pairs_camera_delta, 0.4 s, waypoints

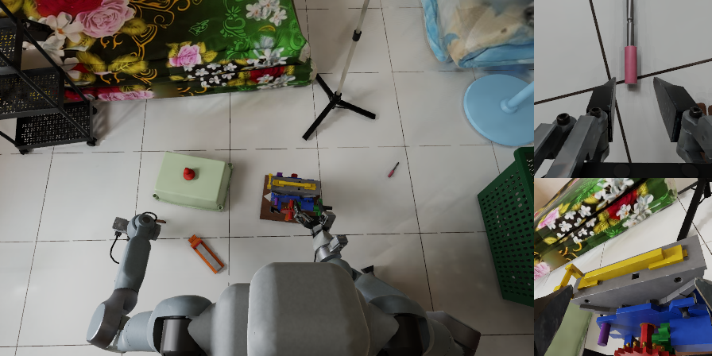R 143 79 1294, -26 -76 60, 88 8 47, 100. L -561 228 1478, -45 19 87, 21 -93 31, 31. Camera 1515, 0 -32 -95

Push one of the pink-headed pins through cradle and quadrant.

R: position x=+0 y=+0 z=+0 rotation rx=+0.0 ry=+0.0 rz=+0.0 grip=+1 | L: position x=-18 y=+8 z=+28 rotation rx=-0.2 ry=-0.1 rz=-0.2 grip=-1
